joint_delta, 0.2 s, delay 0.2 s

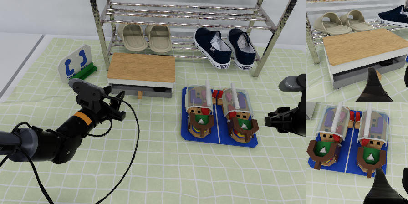R joints 5 55 -41 0 39 0, 270 -278 202, 65 5 -76, 8 -100 0, 25. L joints -26 91 -24 -3 -53 2, 366 138 151, 90 -38 -19, -39 -92 -1, 39. Camera -20 18 579, 64 1 -77, 5 -100 2

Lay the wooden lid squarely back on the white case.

done
